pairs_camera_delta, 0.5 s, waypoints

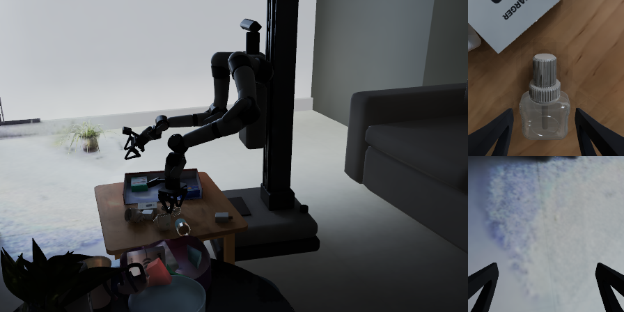R -538 -15 2324, -77 61 19, -22 -53 82, 89. L -229 201 1771, 0 94 33, 47 -30 83, 56. Base. Camera 820, 0 -94 -34

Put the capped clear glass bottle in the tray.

R: position x=+0 y=+0 z=+0 grip=-1 | L: position x=-2 y=+6 z=+2 rotation rx=+0.0 ry=-0.2 rz=+0.5 grip=-33 | base forward=+0 left=+0 turn_left=+0.0
